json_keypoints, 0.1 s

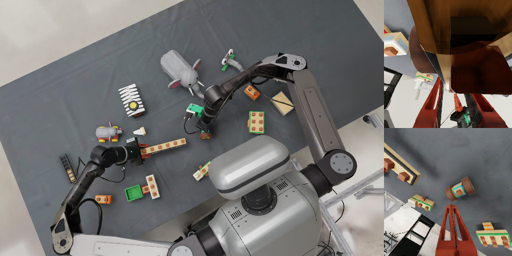R 341 -30 122, -12 21 -97, 49 -84 -25, 0. L 374 221 109, -7 -53 -84, 97 -25 8, 31. Camera 151 139 1281, 18 -10 -98, -49 -87 0
{"right": {"points": [355.8, -56.1, 238.5, 336.2, -22.0, 124.7, 345.9, -38.7, 119.7]}, "left": {"points": [382.9, 285.1, 210.6, 399.2, 214.9, 111.2, 349.8, 227.7, 107.3]}}

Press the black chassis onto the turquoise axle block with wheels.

{"right": {"points": [354.9, -56.8, 242.3, 337.9, -24.6, 127.5, 347.4, -41.7, 123.1]}, "left": {"points": [391.6, 270.5, 209.6, 398.8, 200.6, 110.4, 362.1, 211.2, 107.7]}}
